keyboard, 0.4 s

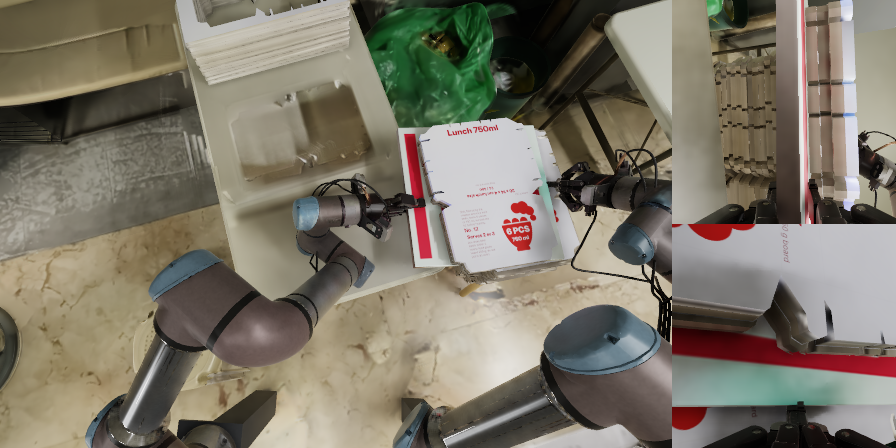R 551 961 367, -40 80 45, -1 -49 87, 0. L 183 931 300, 94 31 16, 31 -95 3, 24. Camera 1036, -3 96 26, 100 3 0

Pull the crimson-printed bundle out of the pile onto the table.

R> d7 r17 w1 k2 l3 z17 L> r4 s1 l3 x24
